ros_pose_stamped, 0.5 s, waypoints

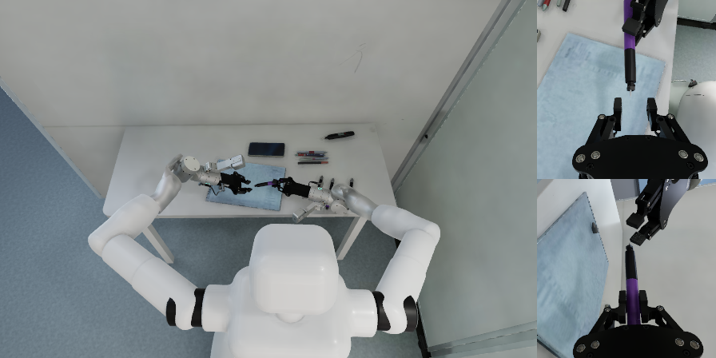R 515 25 106, 31 95 -7, 14 3 99, 14. L 493 135 121, 17 -76 -63, -98 -22 1, 27. Camera -152 49 1179, 54 0 -84, 2 -100 1
right_pose: {position: {x: 0.5149, y: 0.0253, z: 0.1064}, orientation: {x: 0.160, y: 0.713, z: 0.680, w: 0.066}}
right_gripper: {position: 0.0137}
left_pose: {position: {x: 0.4929, y: 0.1346, z: 0.1207}, orientation: {x: 0.704, y: -0.563, z: 0.336, w: 0.272}}
left_gripper: {position: 0.0273}

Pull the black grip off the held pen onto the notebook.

right_pose: {position: {x: 0.5148, y: 0.0254, z: 0.1066}, orientation: {x: 0.160, y: 0.713, z: 0.680, w: 0.066}}
right_gripper: {position: 0.0000}
left_pose: {position: {x: 0.5067, y: 0.0879, z: 0.1108}, orientation: {x: 0.708, y: -0.565, z: 0.330, w: 0.264}}
left_gripper: {position: 0.0276}
